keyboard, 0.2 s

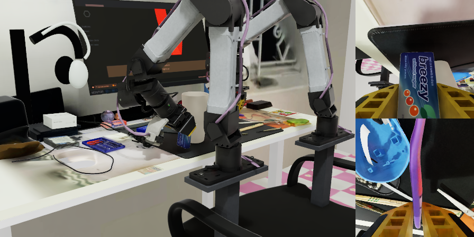R 196 311 1323, 1 100 -5, 59 3 81, 10. L 16 303 1071, 49 75 45, -63 -6 78, 42. Camera 366, 0 24 97, 100 0 0

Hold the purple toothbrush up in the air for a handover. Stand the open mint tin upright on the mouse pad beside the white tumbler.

R> x10 L> x3
